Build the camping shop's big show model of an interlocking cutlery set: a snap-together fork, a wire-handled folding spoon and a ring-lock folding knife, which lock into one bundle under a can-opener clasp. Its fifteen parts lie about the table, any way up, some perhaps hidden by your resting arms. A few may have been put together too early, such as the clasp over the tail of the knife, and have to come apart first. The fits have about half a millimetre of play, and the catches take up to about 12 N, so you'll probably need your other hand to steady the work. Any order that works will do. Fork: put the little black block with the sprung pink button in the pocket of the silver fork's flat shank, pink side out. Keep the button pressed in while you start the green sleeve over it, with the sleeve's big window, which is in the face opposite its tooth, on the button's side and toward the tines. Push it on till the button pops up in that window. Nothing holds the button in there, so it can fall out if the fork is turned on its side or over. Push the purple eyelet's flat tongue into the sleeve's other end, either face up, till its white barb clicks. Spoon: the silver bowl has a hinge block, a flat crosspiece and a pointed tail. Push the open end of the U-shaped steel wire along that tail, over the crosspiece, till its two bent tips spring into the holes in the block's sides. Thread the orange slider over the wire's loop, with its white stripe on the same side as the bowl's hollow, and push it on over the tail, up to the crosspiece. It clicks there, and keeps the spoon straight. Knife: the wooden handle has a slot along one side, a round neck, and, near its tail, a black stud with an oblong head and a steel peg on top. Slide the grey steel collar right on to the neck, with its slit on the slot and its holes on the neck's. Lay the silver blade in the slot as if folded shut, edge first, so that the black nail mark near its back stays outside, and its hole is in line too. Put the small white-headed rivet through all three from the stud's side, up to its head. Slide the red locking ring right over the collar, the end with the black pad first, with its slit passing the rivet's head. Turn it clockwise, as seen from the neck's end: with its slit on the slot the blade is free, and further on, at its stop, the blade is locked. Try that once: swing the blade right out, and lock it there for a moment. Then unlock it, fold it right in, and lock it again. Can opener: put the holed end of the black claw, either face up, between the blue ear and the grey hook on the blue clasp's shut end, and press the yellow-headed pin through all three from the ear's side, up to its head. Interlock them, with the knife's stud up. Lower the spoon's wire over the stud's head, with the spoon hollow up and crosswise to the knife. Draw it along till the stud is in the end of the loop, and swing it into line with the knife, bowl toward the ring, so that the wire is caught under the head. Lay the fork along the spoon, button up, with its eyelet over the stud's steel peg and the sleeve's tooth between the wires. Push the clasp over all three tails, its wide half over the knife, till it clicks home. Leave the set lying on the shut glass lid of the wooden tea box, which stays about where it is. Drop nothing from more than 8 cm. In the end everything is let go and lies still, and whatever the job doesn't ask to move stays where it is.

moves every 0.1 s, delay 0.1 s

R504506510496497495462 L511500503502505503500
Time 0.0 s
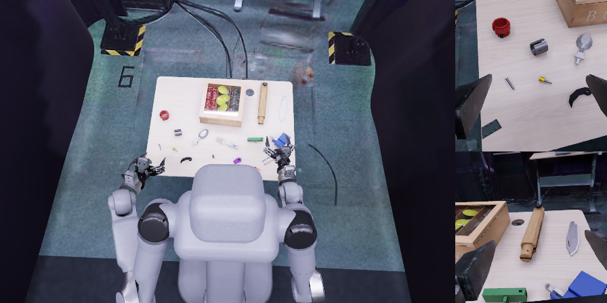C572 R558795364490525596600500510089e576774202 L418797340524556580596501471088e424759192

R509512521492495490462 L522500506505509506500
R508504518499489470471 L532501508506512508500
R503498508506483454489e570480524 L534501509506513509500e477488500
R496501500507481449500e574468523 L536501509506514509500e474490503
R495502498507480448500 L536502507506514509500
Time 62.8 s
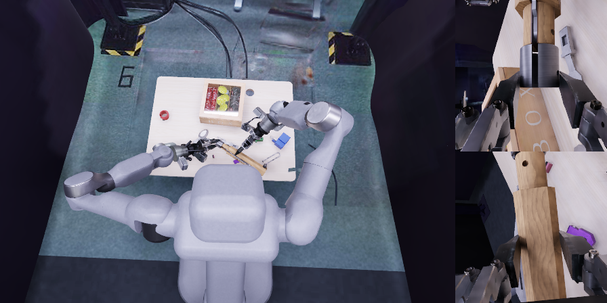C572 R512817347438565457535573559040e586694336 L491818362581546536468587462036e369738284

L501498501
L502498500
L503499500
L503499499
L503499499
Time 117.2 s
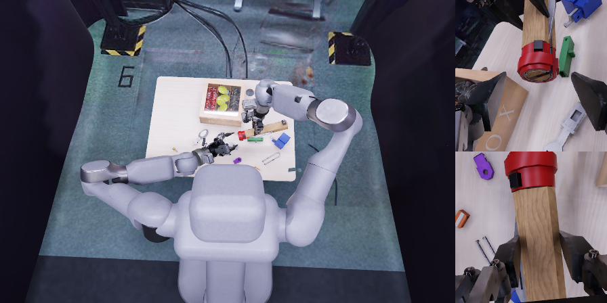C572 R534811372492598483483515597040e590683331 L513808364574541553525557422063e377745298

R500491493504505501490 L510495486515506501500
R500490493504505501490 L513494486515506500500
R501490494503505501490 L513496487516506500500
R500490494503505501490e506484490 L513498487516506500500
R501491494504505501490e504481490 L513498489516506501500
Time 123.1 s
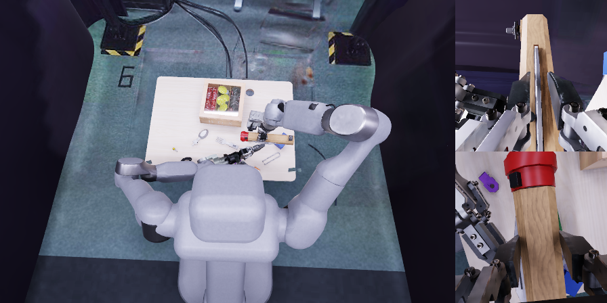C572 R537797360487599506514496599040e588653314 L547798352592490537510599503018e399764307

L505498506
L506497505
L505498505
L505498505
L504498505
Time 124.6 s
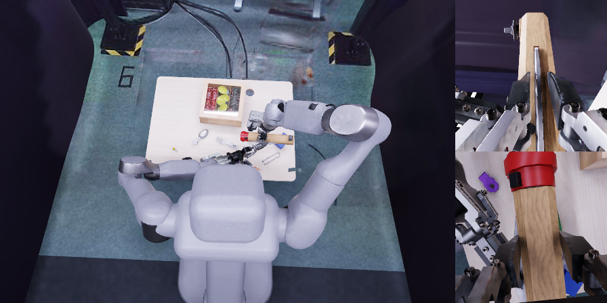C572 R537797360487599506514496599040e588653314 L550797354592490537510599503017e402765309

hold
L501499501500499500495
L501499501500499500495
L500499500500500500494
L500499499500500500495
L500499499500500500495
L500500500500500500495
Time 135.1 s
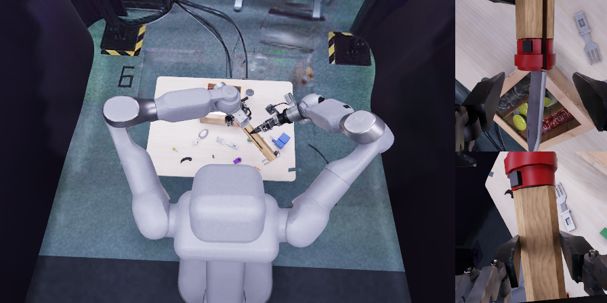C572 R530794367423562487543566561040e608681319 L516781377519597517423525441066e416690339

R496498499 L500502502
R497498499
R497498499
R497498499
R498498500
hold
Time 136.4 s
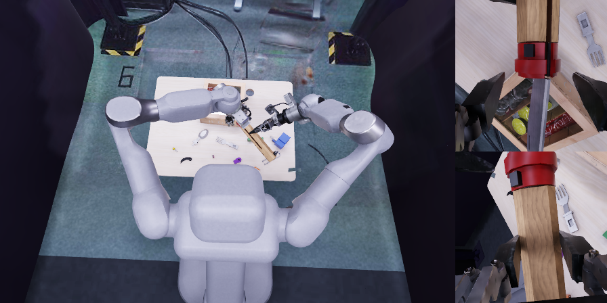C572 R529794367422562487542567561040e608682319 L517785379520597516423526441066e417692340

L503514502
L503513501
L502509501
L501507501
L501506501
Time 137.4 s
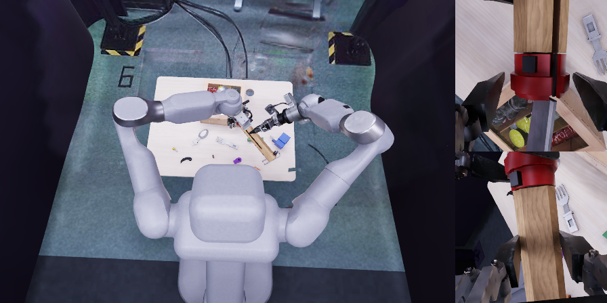C572 R529794367422561487542567561040e608682319 L519794380520597516424525441066e420697342

L502502500
hold
L501498500
L501498500
hold
L500499500500500500460
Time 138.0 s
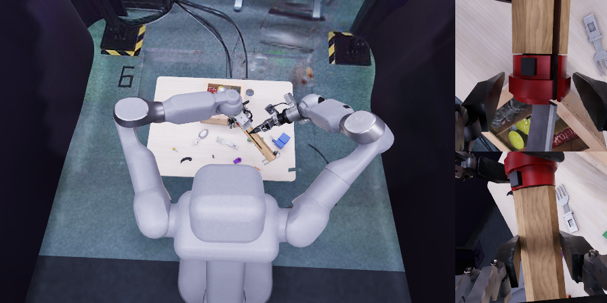C572 R529794367422561487542567561040e608682319 L519795380520597515424525440066e420699342

L500499500500500500460
L500499500500500500460
L500499500500500500460
L500499500500500500460
L500499500500500500460
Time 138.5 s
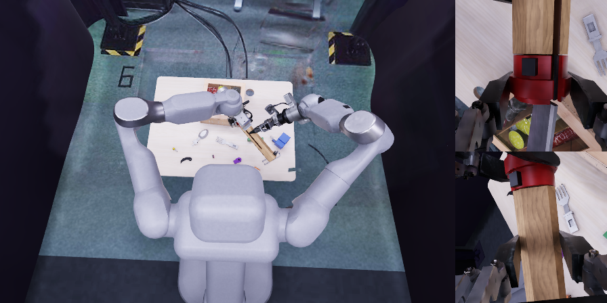C572 R529794367422561487542567561040e608682319 L519795380520597515424525440051e419699342

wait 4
L501500500503501497490
L501500501506503494490
L501500499509504490490
R500501498 L501500499511504488490
R500502498 L501501498511505488490
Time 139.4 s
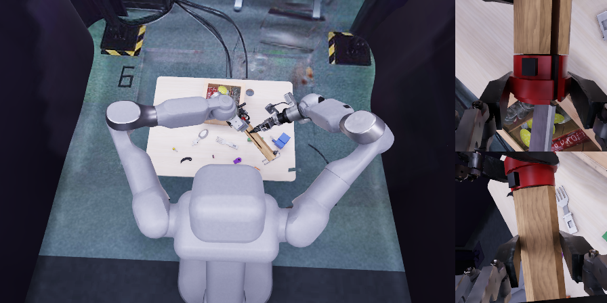C572 R529793368422561487542566562040e608682319 L520794381533591526426542448051e410702338

R500502498 L501501497511505489490
R500501498 L501501497511504488490
R500501498 L501501497511505488490
R500501498 L501501497511505488490
R500502498 L501501497511504488490e477522480
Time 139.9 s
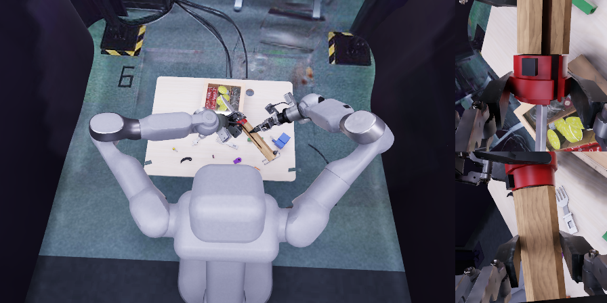C572 R529793368422561487542566562040e608682319 L520793381553576538433565463051e397709331

R500502498 L501501497511504488490e479523480
R501501498 L501501497511504488490
L501501498511505488490
L501501498510505488490
L500501498509504489490
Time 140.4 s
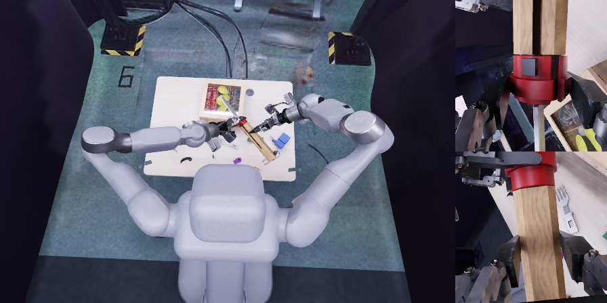C572 R529793367422561487542566562040e608682319 L521792381571553546448584484051e387718322

L500501498509503490490
L500501499507502493490
L500502499504502495490
L500501500502501498490
hold
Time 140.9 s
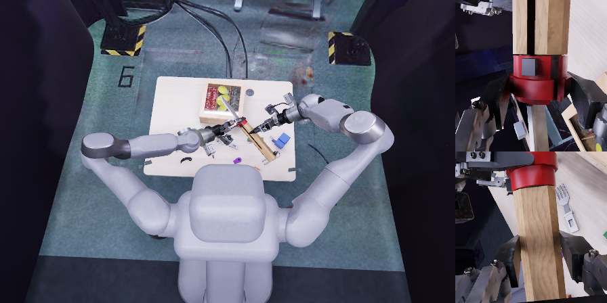C572 R529794367422561487542567562040e608682319 L521792381579537548459591497051e384724318

Le499504497
Le499504497
hold
hold
hold
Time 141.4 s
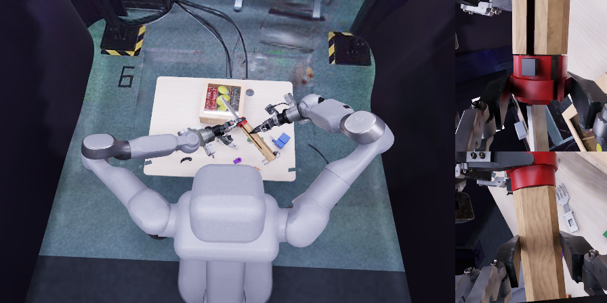C572 R529794367422561487542567562040e609680318 L521792381579537548459591497051e385724318

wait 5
R500500501503502497490 L499501500497499503490
R500500501506503494490 L499502499494498506490
R500498500510503491490 L500500500492497509490
R501498500512504489490 L501500499490496511490
R501496499512504488490 L501499499489496512490
R501497499512504488490 L501499499489496512490
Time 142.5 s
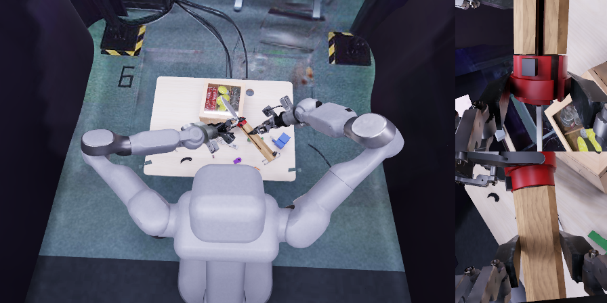C572 R528794367432573500554551567040e610674313 L520793381570555546447583482051e387720321

R500497500511504489490e505484484 L500498500490496511490
R500498499510504490490e504487487 L500499499491497510490
R500498500508503492490 L501499500493498507490e511495510
R501498501506502494490 L501499500495498505490e508499507
R501499501503500497490 L501500500498499502490
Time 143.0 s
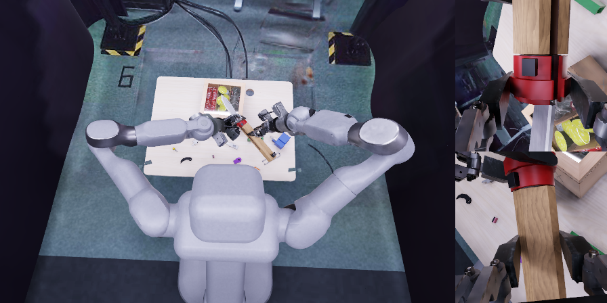C572 R528794366446583517566529569040e611666307 L520794381555573540435568466051e393714327

hold
hold
hold
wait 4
L501500499499500500514
L501500500499500500514
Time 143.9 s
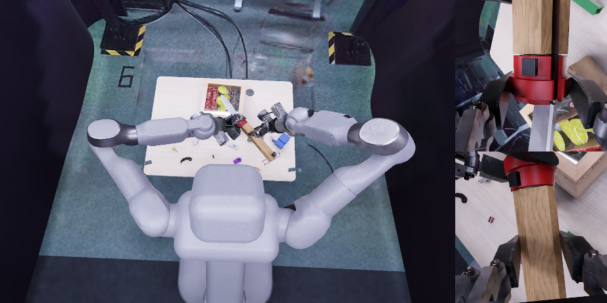C572 R528794366447583518566528570040e611665307 L520794381555574539435567466051e394715328

L500500500500500500512
L500499500500500500505
hold
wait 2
L494491494
L487482489
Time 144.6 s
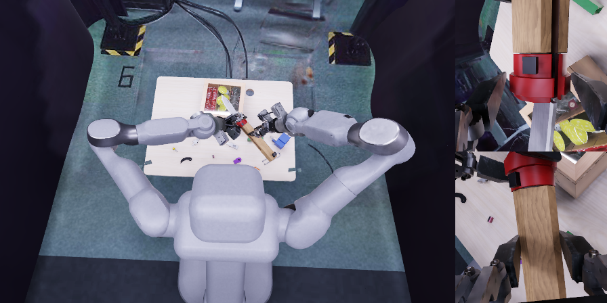C572 R528794367447583518566527570040e610665307 L519793380555574539434567465063e391714326

R504501498502494499490 L483475485501502497500
R509503497503487497490 L481475482501504494500
R509503498502490498490 L486484488501503496500
R510503500503490498490 L486492489502505493500
R512504497503485497490 L482494485503510488500
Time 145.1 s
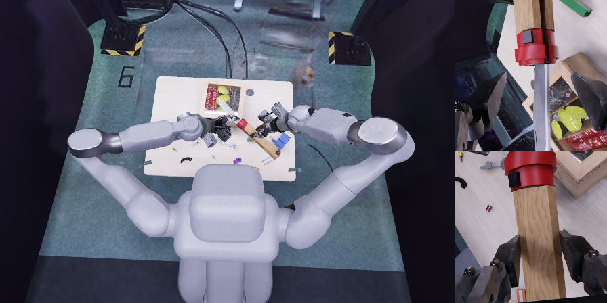C572 R531795365447584513556522580040e610665307 L512783374562569537437572470063e381711316

R514505498504484496490 L471504483501509487500e468514449
R515505499504484496490e500503503 L472508483501509487500e476514454
R514506496503484496490e500504502 L473509485502509486500
R513505498504484497490 L473510487502509487500
R513504497504483497490 L472515486501509487500
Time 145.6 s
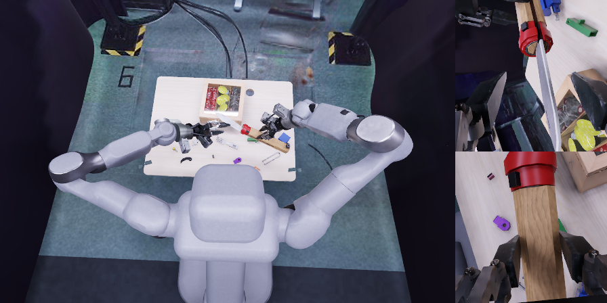C572 R538797363451587503527512596040e608665309 L499783365585547524455588486063e368716295

R514505496503483496490 L472516487501509487500
R514506497503484496490 L472520487501509488500
R513505498503485496490 L476518488501508489500
R510504498502491497490 L483515493500504493500
R508504498502492498490e502503500 L491515493500504494500
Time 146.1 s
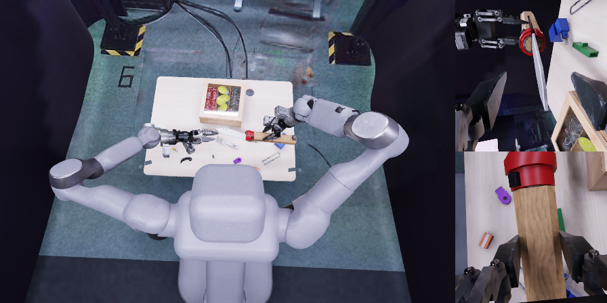C572 R543798361456590496502505600040e606664311 L489788358595527511473596494063e367720291

R509504497502490498490e503503500 L497513490501506492500
R507503498502491498490 L496515491500506493500
R505502499501494499490 L496513494500504496500
R504502498501495499490 L500508499
R505502498501496499490 L505505500500501499500e504497511
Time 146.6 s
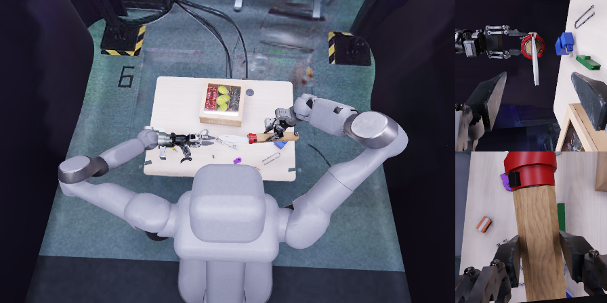C572 R546800361459591493488502599040e605665311 L487792355599517503483599498063e370725295

R505502498500497499490 L507503500e505496513
R504502499500497499490 L506503499
R505502499501497498490 L505502500500500499500
R504502498501497499490 L505501499
R503502498500497499490 L504503499
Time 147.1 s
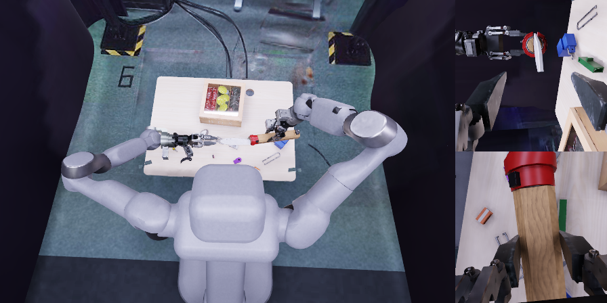C572 R548800360462592492481500598040e605664312 L490793355599515502485599498063e371724299

R502502499 L502502500e502496507
R502502500 L501502499e502495506
R501501499
hold
hold
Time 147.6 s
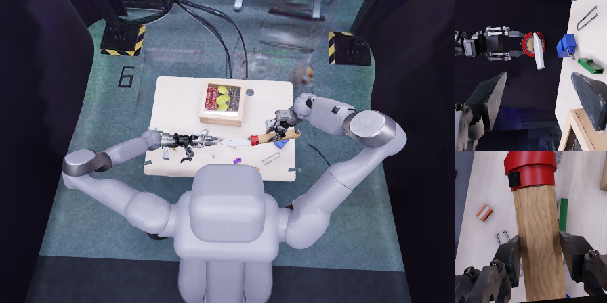C572 R549800360462592492479500598040e604664312 L491793354599515502485599498063e372724301

hold
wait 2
L504501502500501499460
L508503503500502499460
L509506504500503499462
L508506504501503498481
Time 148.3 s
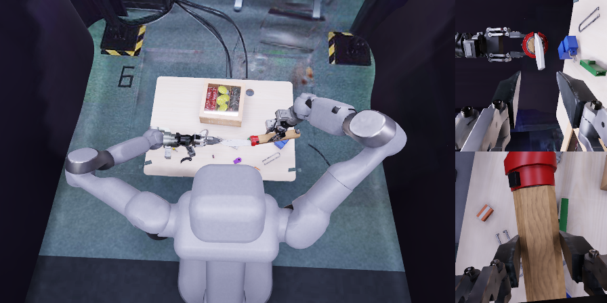C572 R549800360462592492479500598040e604664312 L493794355599513500487599498030e374725303

L510505503501502499492
L511504502e507497513
L511501501e506494512
L507501499
L506501499
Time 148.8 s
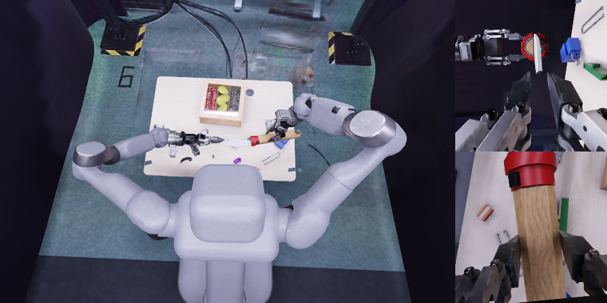C572 R549800360462592492479501598040e604664312 L498795356599512498488599499017e378726309

L507501499
L507501499
L507501499
L505500499e504495507
L504500499e504493507
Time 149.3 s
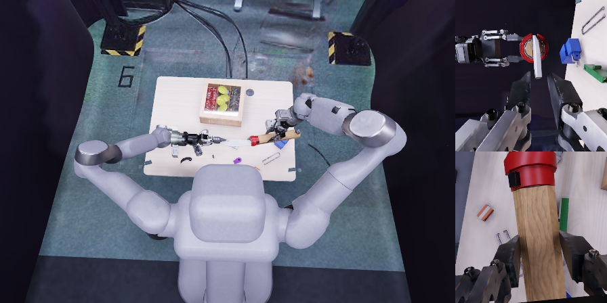C572 R549800360462592491479501598040e604664312 L501796356599512498488599499017e379726311

L503501499
L502500499
hold
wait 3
L500501500500500500495
L500501500500500500495
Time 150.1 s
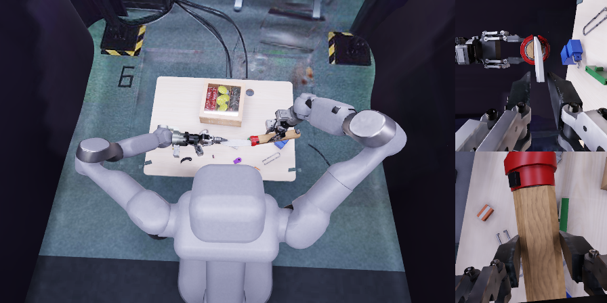C572 R549800360462592491479501598040e604664312 L502796356599512498488599499016e380724313

L500500500500500500494
L500500500500500500495
L500500500500500500495
L500500500500500500495
L500501500500500500495
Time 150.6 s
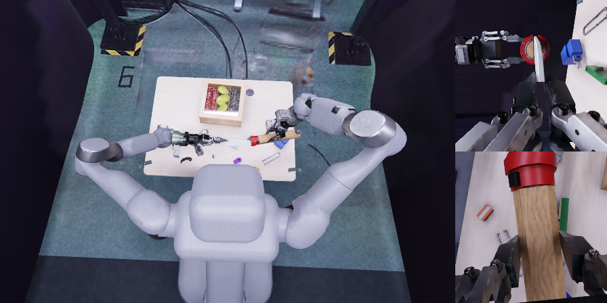C572 R549800360462592491479501598040e604664312 L502796356599512498488599499006e380724313

L500501500500500500495
hold
hold
hold
L500500500500500500507
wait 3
R501500500500503500490 L501500497500499500500
R502500500500505500490 L501500494
R503500500500508500490 L503500490500498500500
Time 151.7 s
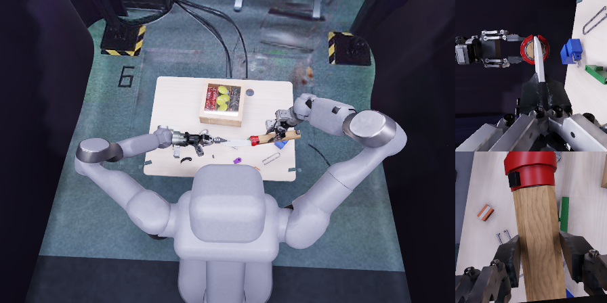C572 R549801359462592492482501598040e605664311 L502796355599512499488599500004e379724312

R504500502499510500490 L505500487500497500500
R504499502499511500490 L507499483
R503499503500511500490 L508499482499499500500
R503499502500510500490 L509499485499498500500
R502499502500510500490 L510500485499498499500
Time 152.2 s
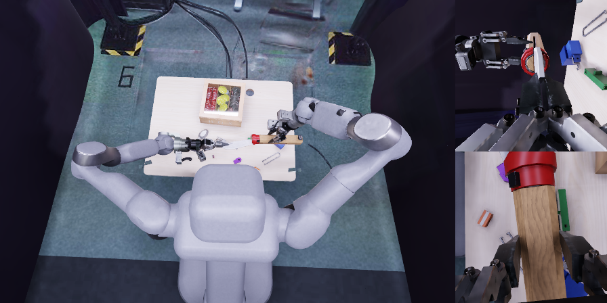C572 R550801359462592497501504600040e608664309 L505796350599513504487599500004e377725309

R502498502500511500490e511503491 L512500485500498499500
R502499501499511500490e511503491 L511500486500498500500
R500498502499510501490 L513499486499498500500
R500498503500510501490 L514499487499498499500
R500498502500510500490 L515500488500498499500
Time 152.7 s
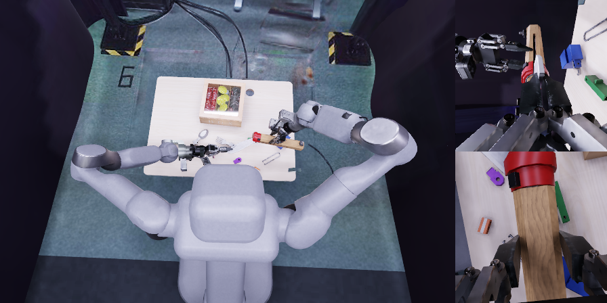C572 R552801359462593502520506598040e611665305 L510797345599513510487599499004e377726308

R500498501500510500490 L516501488
R499497501500510500490 L517500488500499499500
R499498500499511500490 L517500490500498500500
R498498501499510501490 L519500490499498500500
R498498501500510501490 L519499492500498499500
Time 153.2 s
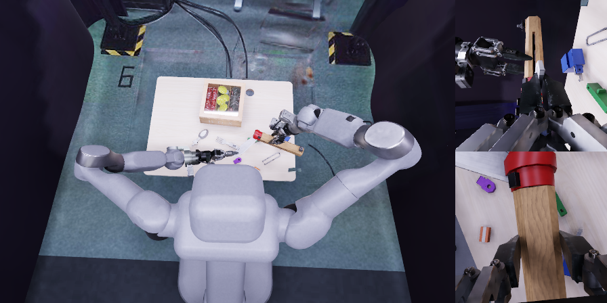C572 R552801359464593506536508593040e613664303 L516798341598513513487599499004e378729309

R498498501500510500490 L519500494500498499500e505514501
R498498500499510500490 L519500495500498500500e506514501
R497497501499509500490e507504495 L520499496500498500500
R497497501499509500490e506503495 L521500497500498499500
R495498502500510501490 L521500499500498499500
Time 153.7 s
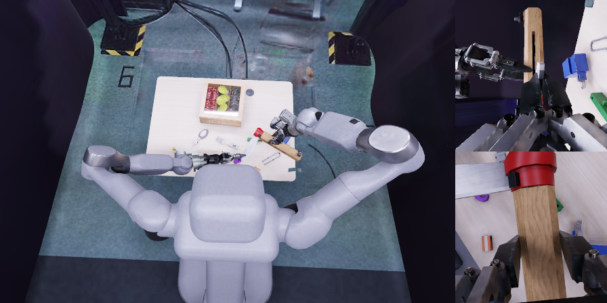C572 R552801359466593511553509584040e616665301 L526799339598513518487599499004e382735311

R496499501500510500490 L520501500500498500500
R496498500499510500490 L520500501500498500500
R495497500499509501490e493492502 L521500501500498499500
R496498501499509501490e490490503 L521501504501497499500e512517504
R499499502499509499490 L520502506e512517504
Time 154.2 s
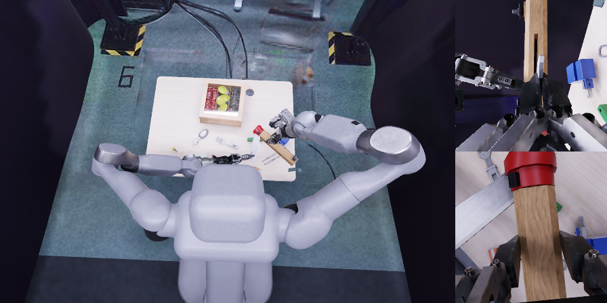C572 R550801360468593515568511572040e616665300 L536800339597513522487599499004e388741315

R497499501499510499490 L520502507500497500500
R495498501500509500490 L521501508500497500500
R495498500499508500490e491492503 L520501507500498500500
R496498501499508500490e488490505 L516501509501498500500
R497498502500506499490 L512501508
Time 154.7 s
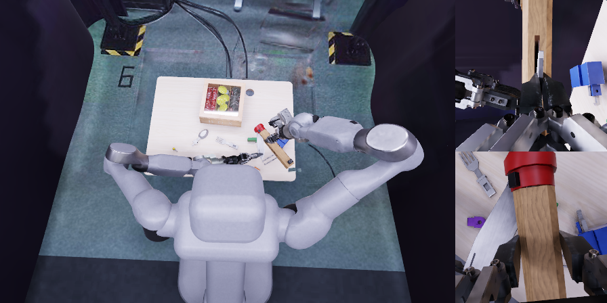C572 R550801361472594519581512558040e613662302 L546801342596513527487599499004e395748318

R497499500500504500490 L510502507500498500500
R497499501500503500490 L508501507
R497499501500503500490 L507501506
R496499500500502500490e491494503 L506501506
R496499500500502501490e491493503 L505501505
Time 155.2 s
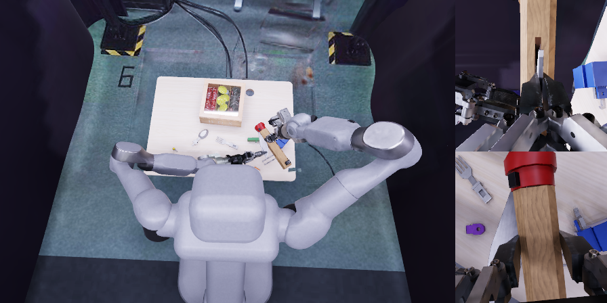C572 R549801362474594520585512552040e610661303 L551802344595512528487599499004e399750319

R499499500500502500490 L504500505500499500500e503506498
R499499500500502500490 L505500505e503507498
R498499500500502500490 L504501505500498500500
R497499500 L502500504
R498499500 L500500503
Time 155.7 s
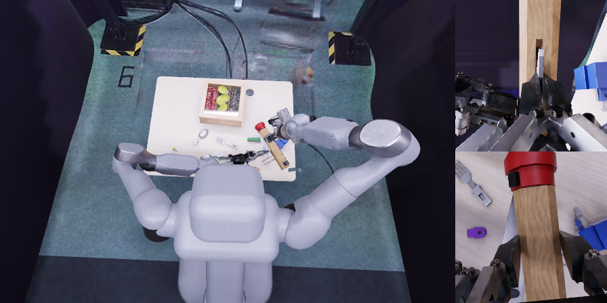C572 R549801362475595521587512548040e608659304 L553802345595512529487599498004e400752319

R498499500 L500500502
R498499500 L500500502
R498499500 L500500502
R498499500 L499500502
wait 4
L500500501501500500514
L500500501501500500509
L500500501500500500507
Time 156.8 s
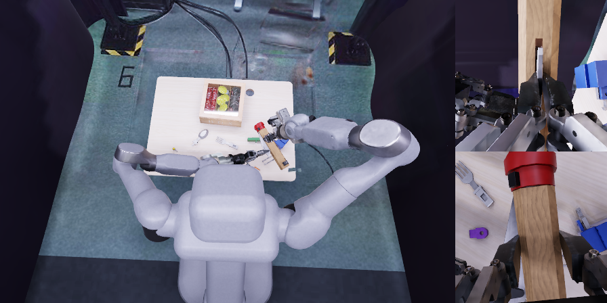C572 R548801362475594521586512549040e608659304 L553802346595512530487599499009e400752319

hold
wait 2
R494499501498502504490 L488497496
R486498502497504508490 L476496492500500502500
R485498504498504509490 L468494494500498506500
R486499504498504508490 L467490498500498509500
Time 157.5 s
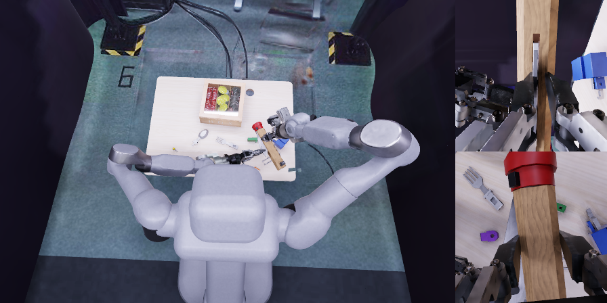C572 R544800362469593519587520546040e609661304 L546801346594515531485599499013e395749317

R488499504498504507490 L467488500500498509500
R487499504498504507490 L469486506501497509500e473476482
R487499503498504508490 L471484509501497509500e476478482
R487498503499504508490 L472480514501497508500
R492499502499503505490 L484485509501499504500
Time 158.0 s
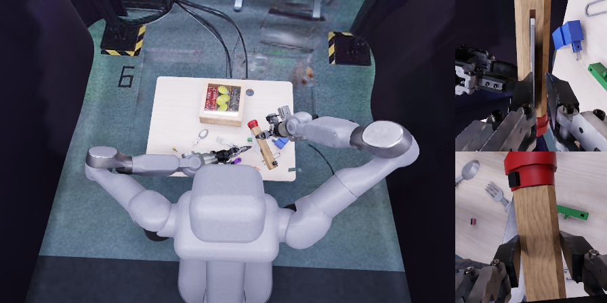C572 R538799364458589519586533539040e612664304 L529797350588531537467594498013e382736310

R491499501499502505490 L485487510501499505500
R488499502498503506490 L479488515500497508500
R487499502498504507490 L474482521501496509500
R492499502499502505490 L486486512501499505500
R491499501498502505490 L487487515501499505500
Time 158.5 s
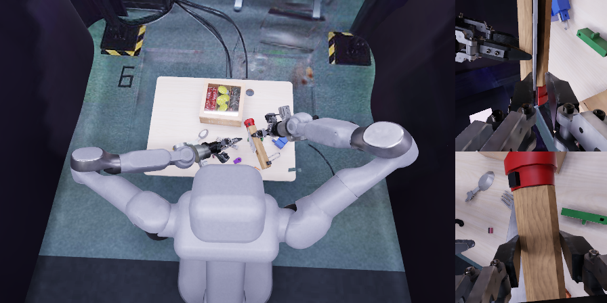C572 R533798365450584519584543534040e614668305 L518791359581542541455589497013e375726305

R488499502498503506490 L481490520501497508500e494491493
R486499502498503507490 L478484528502496509500e494490492
R492500502499502505490 L488488516501498505500
R493499502499503505490e507510499 L495493518501499504500
R491498502499503506490 L497501519500499506500
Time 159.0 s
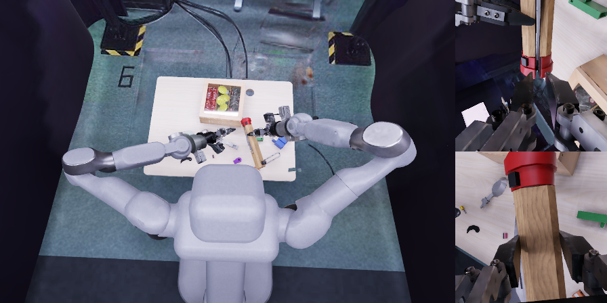C572 R528797366443580520581551529040e615671306 L510788368573552544444583495013e374722304

R490499502498503506490 L498498523501498506500
R492499501498502504490 L498498518501498505500
R494499501499501503490 L498499515501499504500
R495499501 L500499509
R496500501500501503490 L503501506
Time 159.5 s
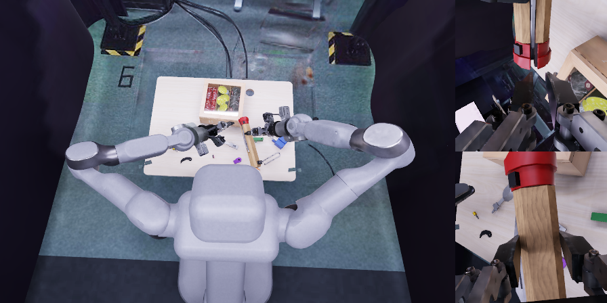C572 R525797366439577520579556525040e617674306 L509788376568557547438578495013e376721309

R495499501500502503490 L505503504
R496500500499502503490 L505504504500499501500
R495499500 L505503503
R495499501499501502490 L506503502
R496499501 L504503502
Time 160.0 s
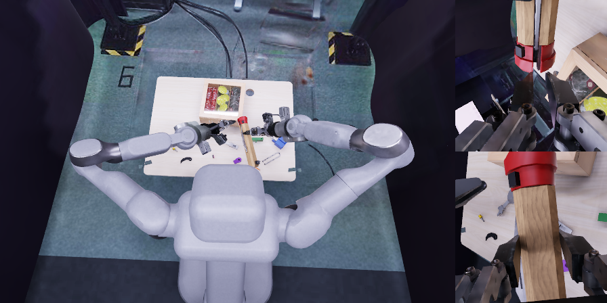C572 R523796367436574520577560523040e617676307 L511790378566558547437577494013e379722312

R497500500500501502490 L503502502
R497500500e504506499 L503502501
R497500499 L502501501
hold
hold
